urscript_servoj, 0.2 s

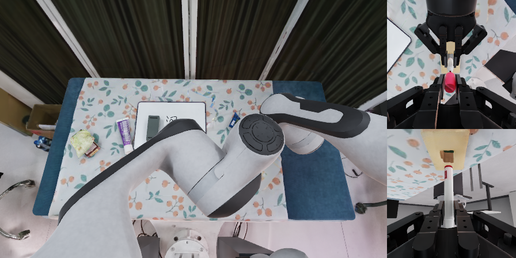R joints 113 -23 -119 -141 23 107 -12, 308 -129 136, -56 66 -50, -76 -65 0, 14. L joints -25 -10 -26 -137 -6 128 -43, 297 -117 236, 0 0 -100, -75 -66 0, 16. Camera 181 -16 858, 38 0 -92, 1 -100 1
servoj([1.9791, -0.3931, -2.0742, -2.4647, 0.4023, 1.8695, -0.2026]) # right
rq_move(213) # right
servoj([-0.4286, -0.1793, -0.4549, -2.3979, -0.1006, 2.2330, -0.7476]) # left
rq_move(207) # left

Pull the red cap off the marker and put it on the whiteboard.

servoj([1.9948, -0.4176, -2.0862, -2.4667, 0.3837, 1.8979, -0.1869]) # right
rq_move(255) # right
servoj([-0.4083, -0.1660, -0.4261, -2.3821, -0.0872, 2.2282, -0.7085]) # left
rq_move(255) # left
